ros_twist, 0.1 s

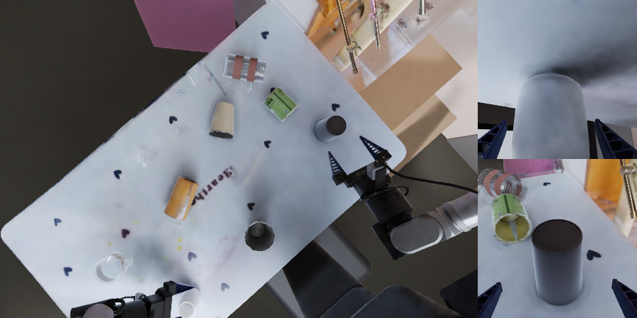R 263 -340 108, 91 -23 -35, -25 -97 0, 102. L 210 316 44, -47 -47 -74, 71 -70 0, 80. Camera 407 -54 930, 4 -3 -100, -65 -76 0

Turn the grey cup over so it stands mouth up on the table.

right_twist: {linear: {x: 0.058, y: -0.013, z: -0.044}, angular: {x: 0.00, y: 0.00, z: 0.00}}
right_gripper: {position: 0.102}
left_twist: {linear: {x: 0.041, y: 0.038, z: 0.083}, angular: {x: 0.00, y: 0.00, z: 0.00}}
left_gripper: {position: 0.085}
